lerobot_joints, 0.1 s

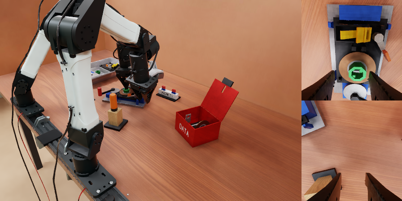R joints 17 92 64 -50 0 10, 308 -153 114, 20 6 -98, 12 -99 -4, 34. L joints -30 125 102 -62 1 33, 385 37 84, 6 -4 -100, -88 -48 -4, 44. Camera -183 -695 521, 60 62 -50, 72 -70 0
{"right_j1.pos": 17.4, "right_j2.pos": 91.8, "right_j3.pos": 63.6, "right_j4.pos": -49.9, "right_j5.pos": -0.1, "right_j6.pos": 10.2, "right_grip.pos": 37, "left_j1.pos": -29.8, "left_j2.pos": 125.2, "left_j3.pos": 101.8, "left_j4.pos": -62.4, "left_j5.pos": 0.6, "left_j6.pos": 33.2, "left_grip.pos": 48}

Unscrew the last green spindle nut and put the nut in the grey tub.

{"right_j1.pos": 17.4, "right_j2.pos": 91.8, "right_j3.pos": 63.6, "right_j4.pos": -49.9, "right_j5.pos": -0.1, "right_j6.pos": 10.2, "right_grip.pos": 37, "left_j1.pos": -29.8, "left_j2.pos": 127.5, "left_j3.pos": 99.9, "left_j4.pos": -62.4, "left_j5.pos": 0.6, "left_j6.pos": 33.5, "left_grip.pos": 49}
